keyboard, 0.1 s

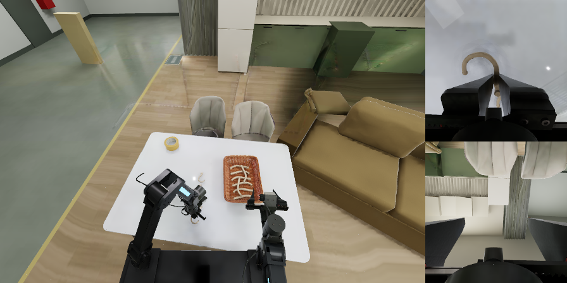R 221 730 334, 8 13 99, -100 3 8, 86. L -125 1014 327, -1 100 -3, -77 1 64, 7. Camera 1052, -1 75 66, 100 1 0

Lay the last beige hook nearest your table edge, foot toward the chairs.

L> d2 f1 s2 x7
